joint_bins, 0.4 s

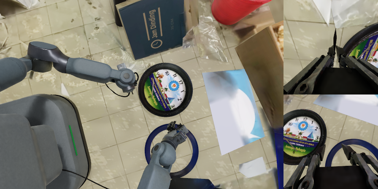R joints -4 60 -69 68 93 -23 22, 601 -103 126, 46 19 -87, 37 -93 -1, 56. L joints 46 -62 7 -80 -129 -31 -76, 397 202 69, 0 0 -100, 100 5 0, 9. Camera 431 51 1138, 2 8 -100, 96 -29 0

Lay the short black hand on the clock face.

128 128 128 128 128 128 128 140 99 112 140 160 130 155 125 0
